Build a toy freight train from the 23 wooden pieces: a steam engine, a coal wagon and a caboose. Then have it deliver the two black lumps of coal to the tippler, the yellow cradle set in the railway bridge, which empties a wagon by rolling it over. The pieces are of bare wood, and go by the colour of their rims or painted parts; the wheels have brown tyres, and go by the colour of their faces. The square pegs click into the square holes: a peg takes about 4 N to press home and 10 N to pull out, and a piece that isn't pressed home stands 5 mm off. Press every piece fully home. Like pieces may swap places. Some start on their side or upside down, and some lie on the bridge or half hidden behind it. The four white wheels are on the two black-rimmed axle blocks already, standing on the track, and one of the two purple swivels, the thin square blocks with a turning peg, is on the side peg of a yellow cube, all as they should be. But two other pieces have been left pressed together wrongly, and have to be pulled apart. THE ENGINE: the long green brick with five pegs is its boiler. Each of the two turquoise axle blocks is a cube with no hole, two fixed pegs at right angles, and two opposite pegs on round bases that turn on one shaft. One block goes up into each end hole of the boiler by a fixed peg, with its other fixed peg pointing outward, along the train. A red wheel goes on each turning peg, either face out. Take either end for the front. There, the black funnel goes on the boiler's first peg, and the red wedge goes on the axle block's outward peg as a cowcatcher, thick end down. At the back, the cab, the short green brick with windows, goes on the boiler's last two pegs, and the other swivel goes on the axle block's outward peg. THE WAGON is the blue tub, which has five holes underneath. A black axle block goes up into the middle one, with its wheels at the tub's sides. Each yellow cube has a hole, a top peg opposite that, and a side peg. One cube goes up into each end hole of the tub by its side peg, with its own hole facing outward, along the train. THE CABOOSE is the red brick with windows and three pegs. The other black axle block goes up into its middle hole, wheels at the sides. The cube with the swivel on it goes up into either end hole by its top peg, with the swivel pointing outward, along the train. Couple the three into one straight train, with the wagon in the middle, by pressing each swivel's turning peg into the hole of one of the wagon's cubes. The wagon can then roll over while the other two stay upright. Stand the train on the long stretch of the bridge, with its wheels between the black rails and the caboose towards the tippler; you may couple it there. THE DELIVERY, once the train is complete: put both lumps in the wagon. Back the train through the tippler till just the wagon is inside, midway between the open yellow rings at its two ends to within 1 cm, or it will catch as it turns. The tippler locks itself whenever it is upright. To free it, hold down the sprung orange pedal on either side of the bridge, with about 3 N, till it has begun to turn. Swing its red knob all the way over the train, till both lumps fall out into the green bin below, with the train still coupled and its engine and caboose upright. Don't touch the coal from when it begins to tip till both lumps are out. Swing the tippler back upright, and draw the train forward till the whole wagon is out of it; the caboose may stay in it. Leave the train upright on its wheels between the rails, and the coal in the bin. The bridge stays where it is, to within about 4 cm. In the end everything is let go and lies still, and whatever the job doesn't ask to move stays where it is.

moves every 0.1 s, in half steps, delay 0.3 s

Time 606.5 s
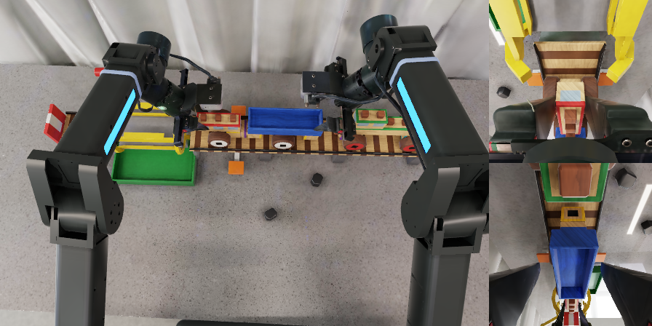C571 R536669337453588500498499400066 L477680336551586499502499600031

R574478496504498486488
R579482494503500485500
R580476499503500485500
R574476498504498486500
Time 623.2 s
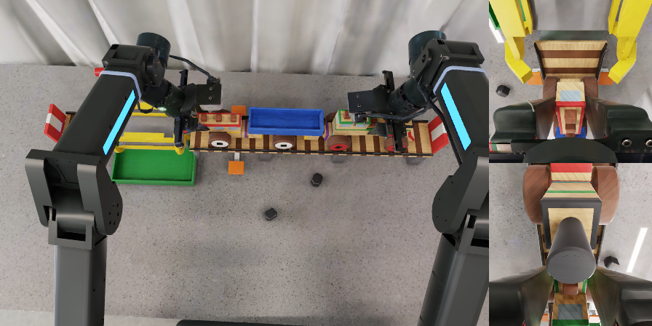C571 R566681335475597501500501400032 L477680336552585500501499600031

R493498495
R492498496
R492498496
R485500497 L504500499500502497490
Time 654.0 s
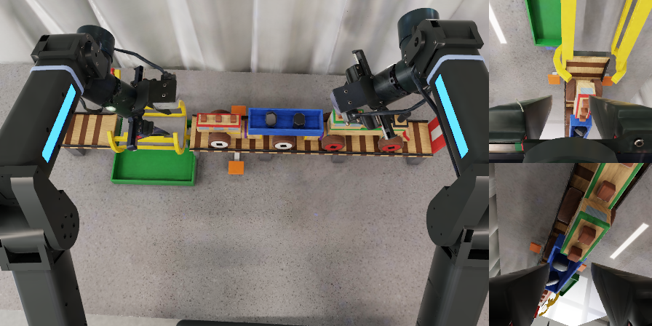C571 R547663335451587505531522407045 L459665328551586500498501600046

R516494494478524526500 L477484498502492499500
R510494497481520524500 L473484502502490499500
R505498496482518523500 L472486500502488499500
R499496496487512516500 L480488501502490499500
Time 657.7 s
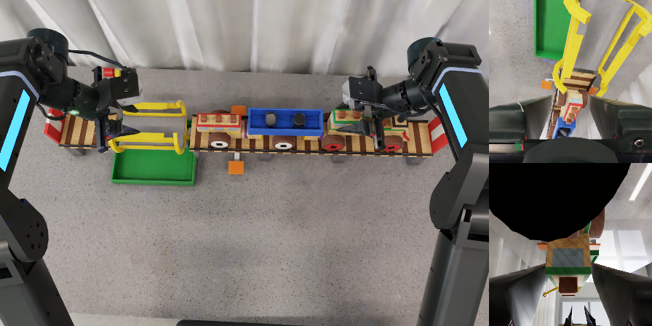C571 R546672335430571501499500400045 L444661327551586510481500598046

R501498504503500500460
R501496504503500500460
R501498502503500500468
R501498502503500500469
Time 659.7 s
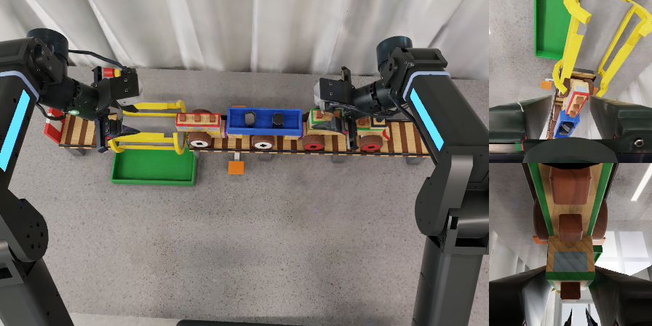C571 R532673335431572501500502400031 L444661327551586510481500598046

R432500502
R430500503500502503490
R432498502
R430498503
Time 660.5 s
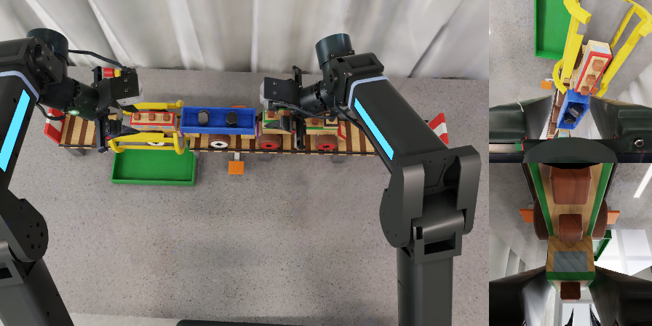C571 R507673336431572502499502400031 L444661327551586510481500598046

R429500505
R430500503
R430500503
R429500505
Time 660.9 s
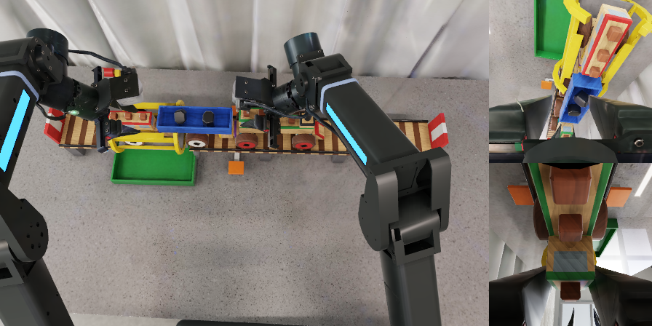C571 R495673336431572502499502400031 L444661327551586510481500598046

R453500503
R460500502
R460500502
R454502501
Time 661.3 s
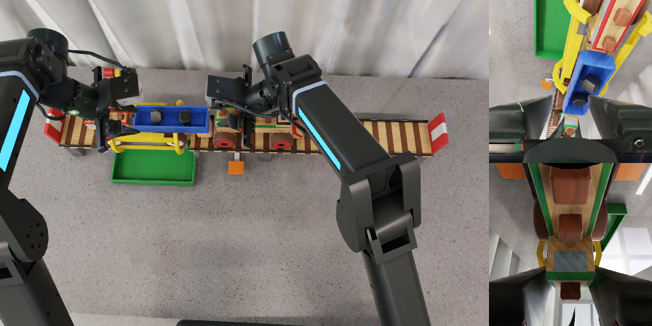C571 R483673336431572502499502400031 L444661327551586510481500598046

R465502498
R473500502
R478500502
R476502502
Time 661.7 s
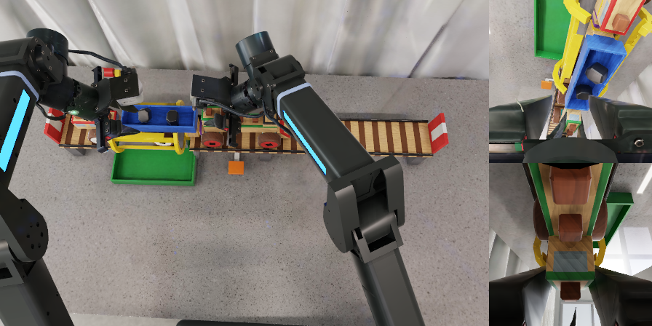C571 R476673336431572502499502400031 L444661327551586510481500598046

R476502502
R480502501
R481502503
R480502501
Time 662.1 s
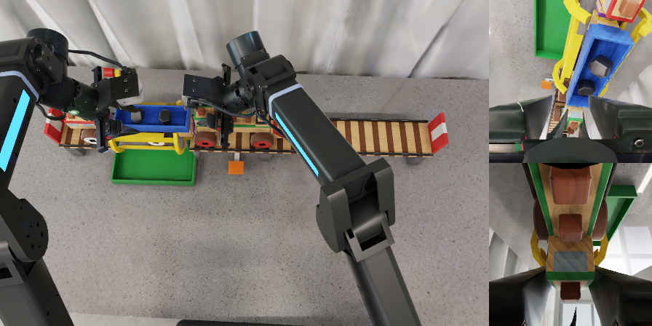C571 R473673337431572502499502400031 L444661327551586510481500598046

R483502501
R488502502
R493502504
R494502502
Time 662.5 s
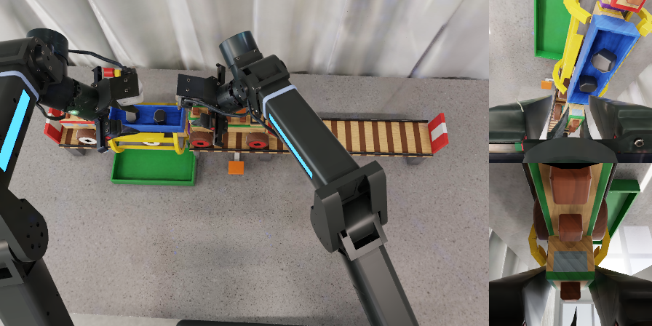C571 R470673336431572502499501400031 L444661327551586510481500598046

R494502502
R494502502
R494502502
R495502504
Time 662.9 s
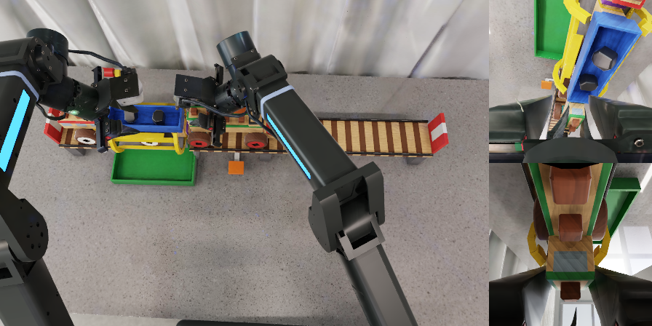C571 R469673336431572502499501400031 L444661327551586510481500598046

R496500501
hold
hold
hold
hold
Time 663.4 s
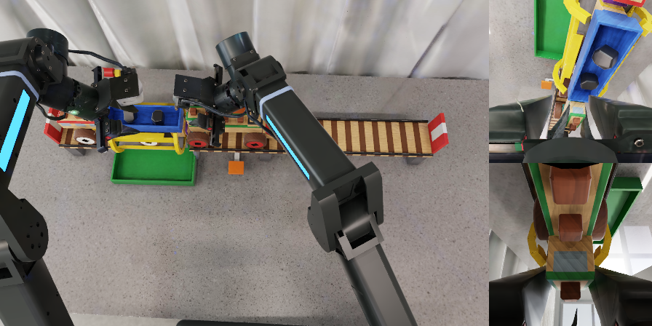C571 R469673337431572502499501400031 L444661327551586510481500598046

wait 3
R503500500500500500516
R501500502500500500516
R501500502500500500514
R502504499
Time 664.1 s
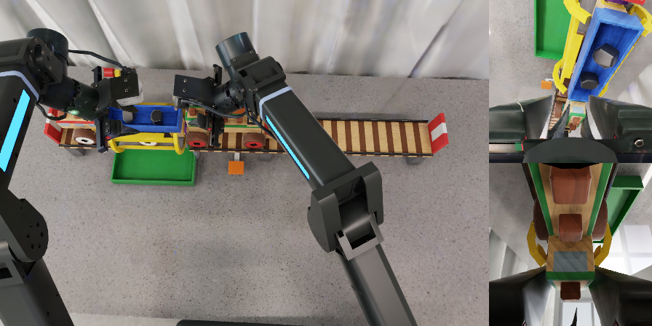C571 R468673337430572502499502400032 L444661327551586510481500598046

R517494496 L498500504497490497500
R530476496 L494500508495478494500
R533458499499504498500 L490502513494470489500
R531452500499506498500 L489502515494468489500
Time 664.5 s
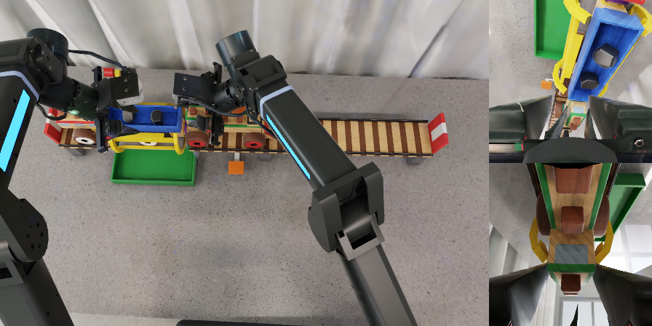C571 R469672337430572503499502400046 L444661327551586510480500598046

R522458495496510495500 L488500517491464489500
R515464493495514491500 L488498517491462489500
R511470494494518489500 L487498519490460488500
R508474494494518489500 L487500519490458488500
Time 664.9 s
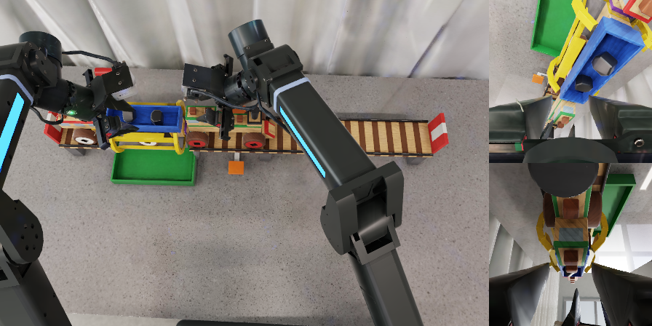C571 R474664337431572504496502400046 L442662329553583515464507593046

R505482493494520492500 L487500521490458488500
R505488493494520492500 L487500521491458486500
R505492496498520494500 L487500521491458486494
R504496499499518493500 L484500521491458486494
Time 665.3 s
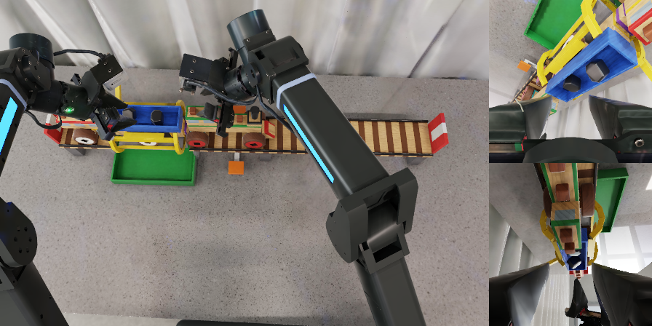C571 R476658336435575508487500401046 L440662332554581522443516580046

R506500501501518494500 L485498523491458489500
R506506498500518497500 L485498523491456489500
R506508498500518497460 L484498524491456489500
R504506499502518499460 L479500522491456489500
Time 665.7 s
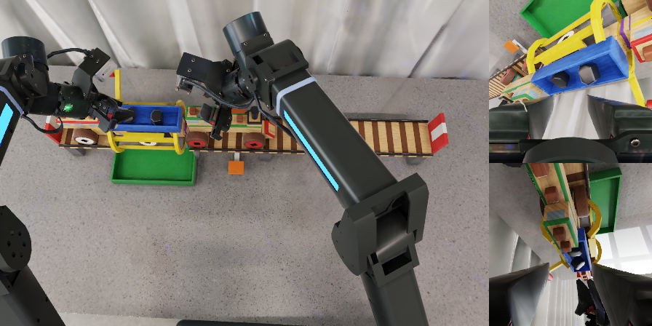C571 R477656334439578513476498403046 L438662335553579531426526561041

R504508499502516499467 L477502522491456489500
R506508501503516497487 L478502524491456492500
R506510501502518496500 L478502524491456492500
R506510498502518496500 L478502524491456492500
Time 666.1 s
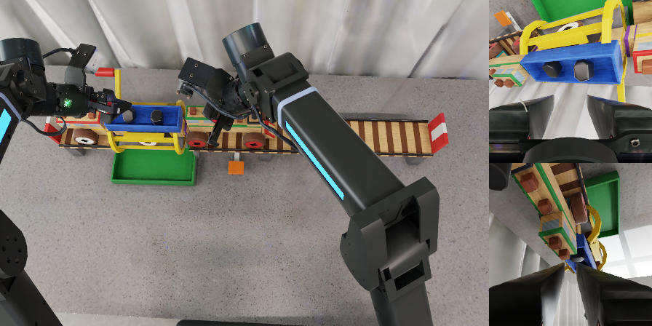C571 R479658332442580517468497405013 L436661337551577538416535541041

R506510498502518499500 L478500524492456491500
R507508499502518499500 L478500524492456491500
R506508501502518499500 L478500524491456492500
R506508501503518497500 L478500524491456492500
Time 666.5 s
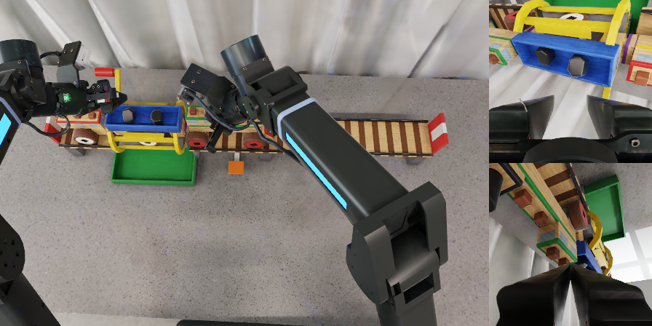C571 R480660331445581522459497409000 L434662340546577545412544515041

R506510498503518497500 L478500524491456492500
R507508499503518497500 L479500525491456492500
R507508499502518499500 L479500525491456492500
R507508499502518499500 L478500526494456492500
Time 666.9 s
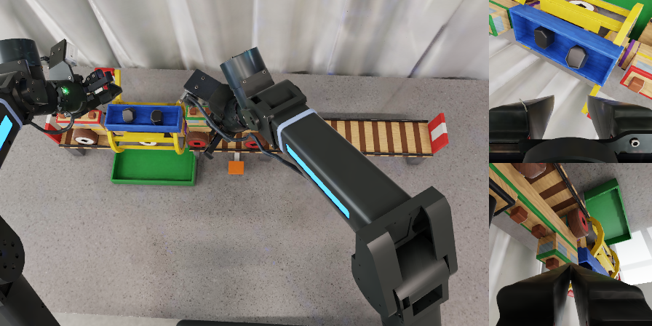C571 R482663329450582527449498414000 L431662344538577551416551485041

R507510499503518497500 L476502525492454494500
R507510499503518497500 L475504526491454492500
R507510499503520497500 L476504525491456492500
R509512498504520499500 L475504523491456492500
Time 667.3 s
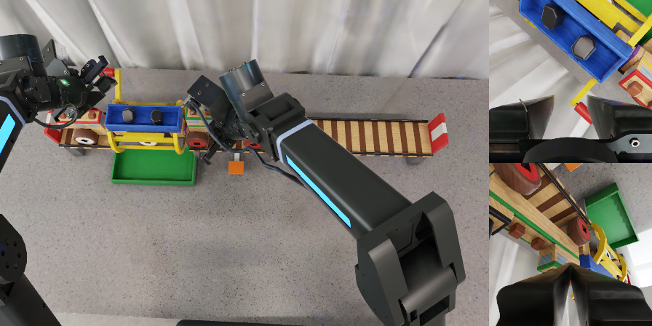C571 R483665327453583531442498418000 L429662346531578554425555464041

R509516498504520499500 L477504522491454492500
R510518500503520500500 L477504522489454493500
R512522498503522500500 L477504519489456493500
R512526498504522499500 L476506518488456492500
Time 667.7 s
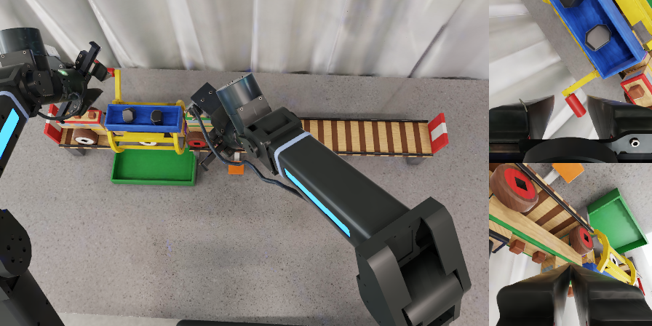C571 R485668325458584535434499425000 L426662350523580556441557443041

R512536495506522501500 L476506518489456493500
R513540494507522502500 L477506516489458493500
R516548494507524502500 L480508514491462495500
R516548497508524504500 L479508512491464495500
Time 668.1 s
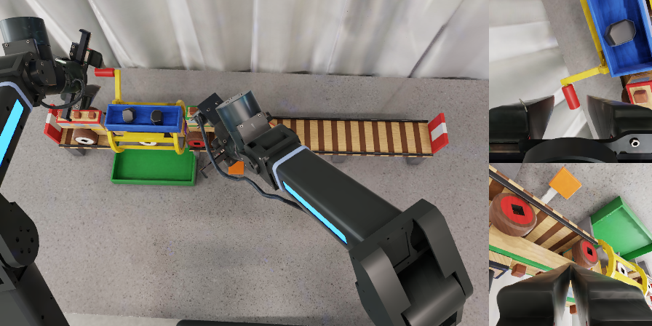C571 R488674322463584540425499433000 L423661354514583554465555424041

R510530502507516502500 L482508507494476499500
R508532504506514501500 L485510507496480501500
R508534501506514501500 L486510512497482503500
R510540497506512501500 L486510512495484504500
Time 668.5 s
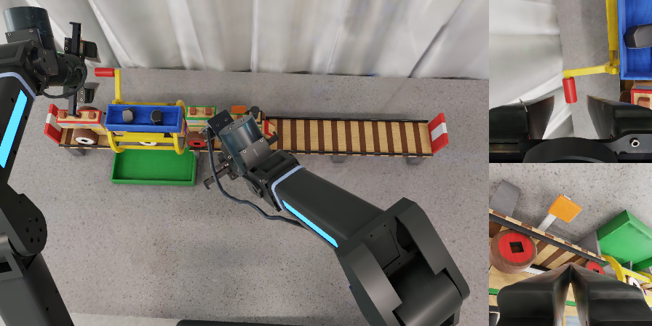C571 R490682319467583545419500442000 L421662356509585552484552416041

R508528501504510499500 L488510507495488504500
R504520507506508501500 L488512507498490504500
R502520506504506499500 L488516507499492506500
R505522503 L488516510499494506500
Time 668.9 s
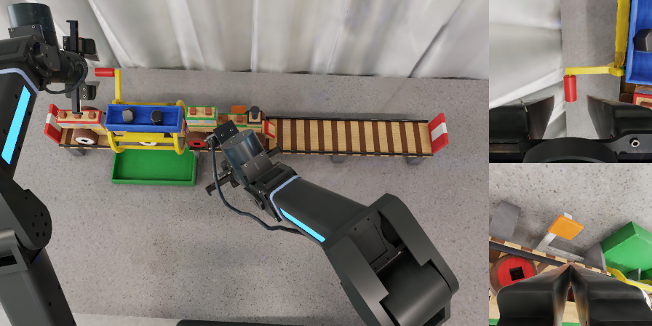C571 R492688318470582548415500447000 L420662358506586550493551414041

R505520503 L489514512501496507500
R504518505503504500500 L489512509501496507500
R505518503503506500500 L489512509501494507500
R505520503503506500500 L489512512501494507500
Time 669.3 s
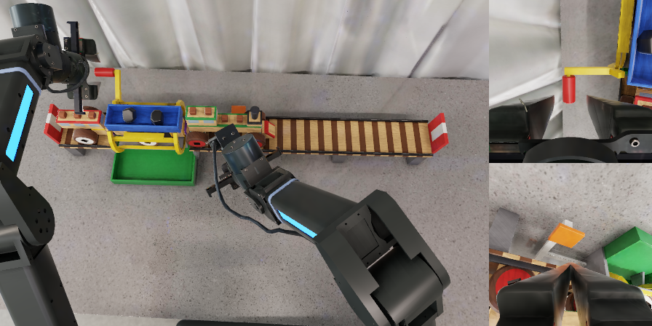C571 R493692318471582549414500449000 L420664358506587549497549413041

R504514505 L489510512501496507500
R504508505 L489506506501496507500
R504504505 L490504503499496506500
R504504505 L490504503499496506500
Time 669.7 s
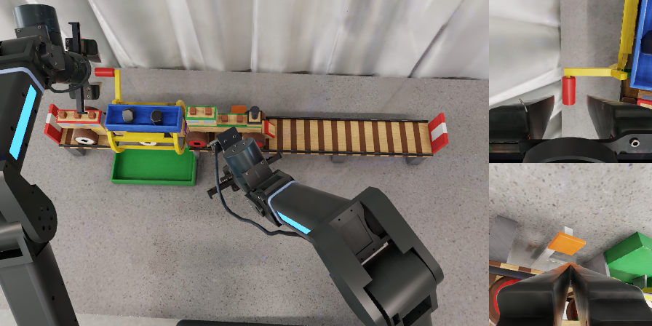C571 R493695317470581550414499450000 L420666359505587549498549413041

R504504505 L490504503501496507500
R504504505 L490506503501498507500
R503502503 L493506504
L496504501
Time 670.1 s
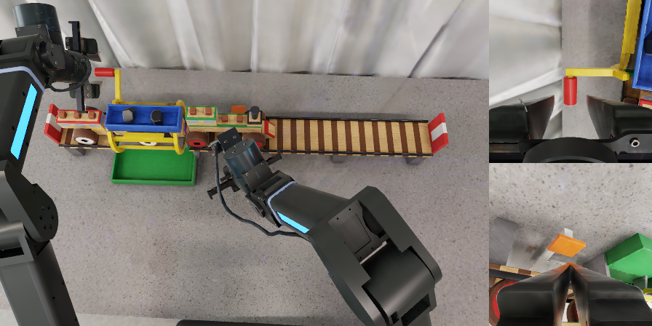C571 R493695318471581550413499450000 L420666360505587549499549413041

hold
hold
hold
hold
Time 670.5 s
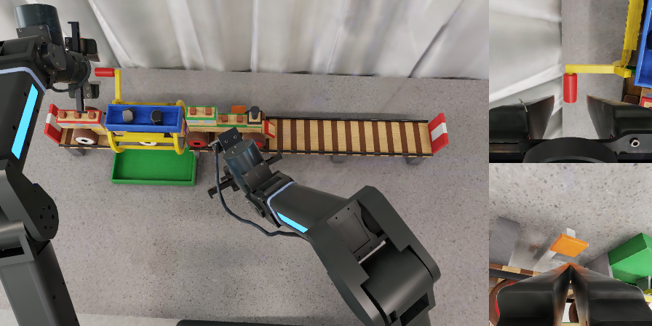C571 R493696318472581551413500451000 L419666360502587549498549413041

R500512500 L500514510
R500522500 L501526517
R500518500 L502524514
R498512501 L500518513
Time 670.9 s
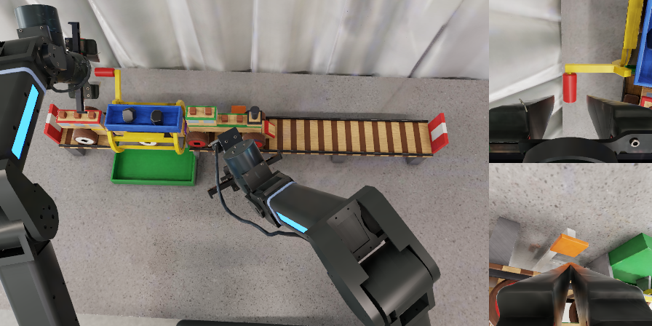C571 R493696318472581552413500451000 L418667360502587549498550413041

R498510501 L498512517
R498510501 L497510513
R498510501 L499512508
R500512500 L500510510
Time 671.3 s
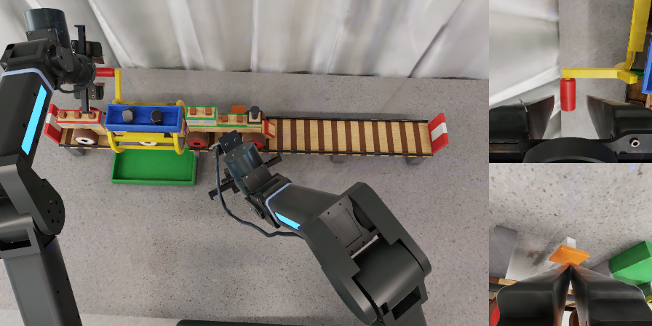C571 R493699318472581551413501451000 L419672363502587549497549413041

R502510499 L499506508
R503514497 L501502504
R503516497 L500498503
R503518497 L498496504500498500460
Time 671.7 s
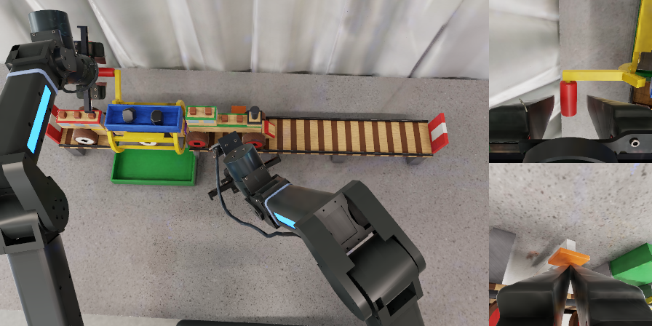C571 R493701318471580552413500451000 L419674364502587549497549413041

R502518496 L500496503500498500460
R502514496 L500498500500498500473
R503514495 L500500497499498498481
R505512493 L499500498499498498480
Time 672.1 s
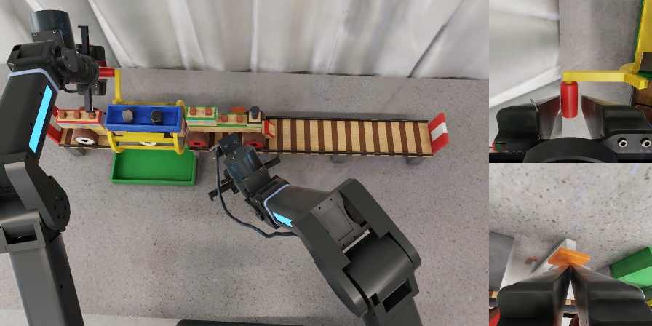C571 R493702319471580552413500451000 L418674365502587549497549413023

R505512493 L502500499499500498480
R506512492
R506512492
R506512492
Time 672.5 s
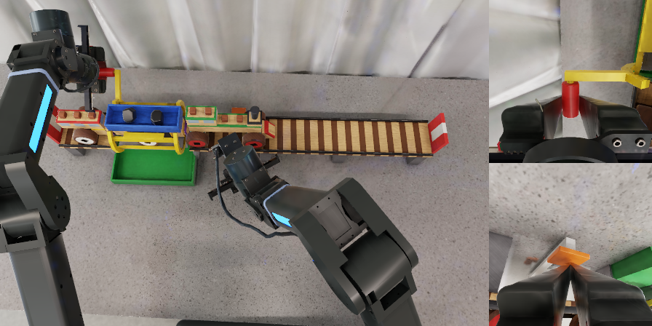C571 R493703319471579553413500451000 L418674365502587549497549413020

R506512492
R505512493
R505510493
R506510492
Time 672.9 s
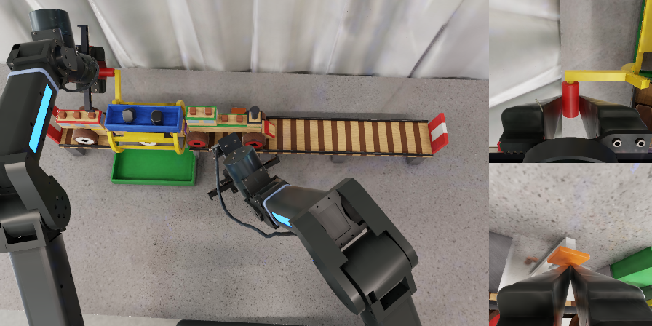C571 R493703319471579553413500451000 L418674365502587549498549413020

R506512492
R506512492
R505510491
R506510492 L499498498
R506512492 L499496496
R505510491 L499492493
R505510491 L498488491
R506512492 L500484490
R506510492 L498482488
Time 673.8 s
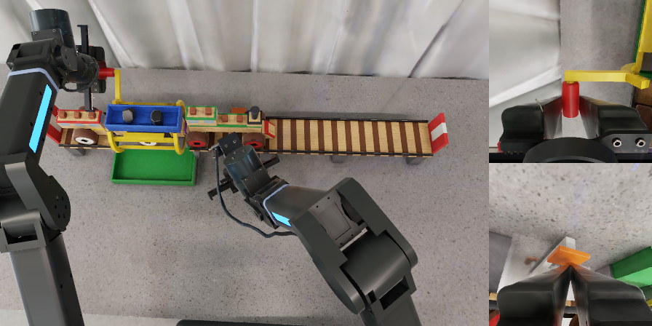C571 R492703319471579553413500451000 L418674365502587549498549413020

R506510492 L498486491
R506512492 L499492496
R505512491 L499496496
R506510492 L499496496
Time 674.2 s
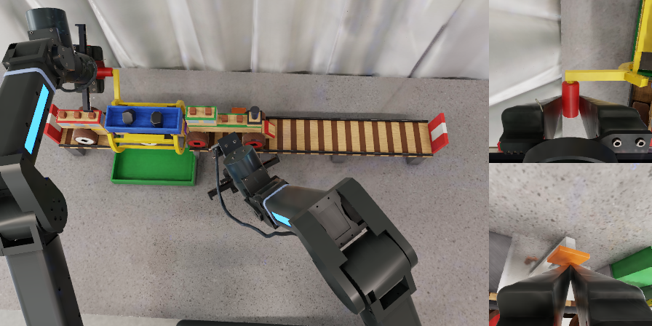C571 R492703319471579553413500451000 L418672363502587549498549413020

R506510492 L497496497
R506510492 L499498496
R505510491 L499498498
R505512491
R506510492
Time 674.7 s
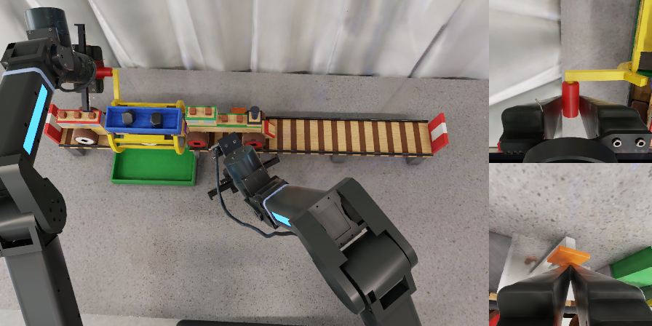C571 R492703319471579553413500451000 L418671363502587549498549413020

R506510492
R506512492 L499492496
R505510491 L500486490
R506510492 L500478484
R506510492 L499476480
R506510492 L500476474
